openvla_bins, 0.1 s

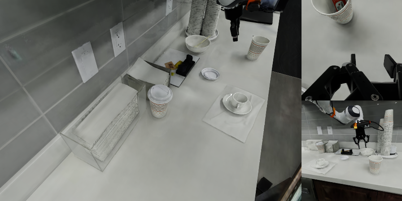R 446 -335 887, 41 62 67, -38 78 -49, 49. Camera 576, 1 -67 -74

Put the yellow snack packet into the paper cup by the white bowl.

117 131 128 131 130 136 145
